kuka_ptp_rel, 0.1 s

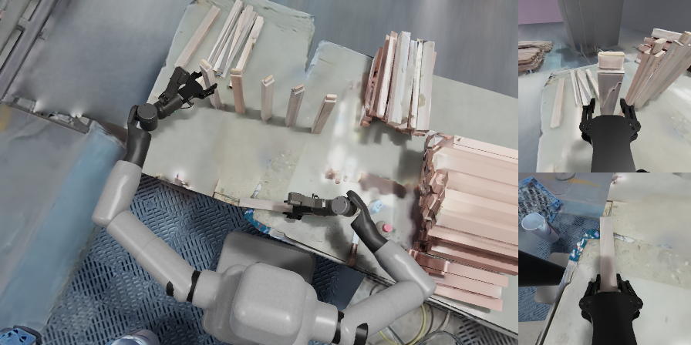R joints 55 48 -78 -103 31 24 47, 326 -8 23, -10 70 -71, 99 14 0, 36. L joints -85 64 94 -63 -82 8 -32, 659 379 232, 82 -47 -34, -50 -87 0, 60. Camera 125 50 1447, 21 5 -98, 26 -97 0

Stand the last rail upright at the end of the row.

R: PTP_REL {A1 0.56, A2 0.16, A3 0.27, A4 -0.78, A5 0.04, A6 0.45, A7 0.15}
R: GRIP(0.0)
L: PTP_REL {A1 -0.04, A2 0.86, A3 0.00, A4 -0.42, A5 0.08, A6 -0.11, A7 -0.37}
L: GRIP(61.1)
